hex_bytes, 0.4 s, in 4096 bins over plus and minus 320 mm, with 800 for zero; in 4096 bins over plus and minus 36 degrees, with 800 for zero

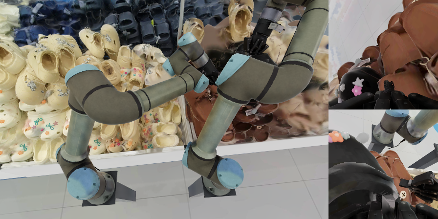R 404 598 624, -31 79 -53, -93 -37 -2, 19. L 289 718 548, 64 70 -31, -63 71 32, 0. Camera 1891, -1 87 50, 100 1 0

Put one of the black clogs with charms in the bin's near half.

8CF8FF7298B578A762FFB800800800800800800FEE
